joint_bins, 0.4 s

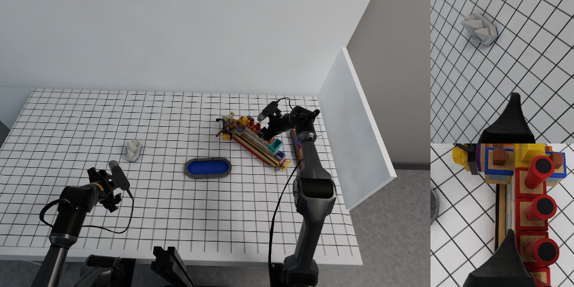R joints -3 118 -109 25 62 -59, 514 -229 153, 38 38 -84, 75 -66 4, 64. L joints -4 52 -48 6 59 52, 229 299 201, 53 1 -85, -72 -53 -45, 62. Camera -101 -35 988, 54 0 -84, 3 -100 2

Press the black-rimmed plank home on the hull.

122 118 126 128 140 127 165 128 128 128 128 128 128 159
